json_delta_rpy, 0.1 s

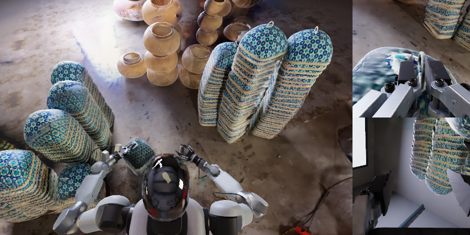R 501 -19 318, 57 82 -1, -82 56 -14, 59. L 516 316 306, 77 -53 -34, -44 -84 32, 10. Camera -92 -34 1604, 55 3 -83, 5 -100 0

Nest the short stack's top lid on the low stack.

{"right": {"grip": 0.65}, "left": {"position": {"x": -2.7, "y": 1.2, "z": 2.4}, "grip": 0.54}}
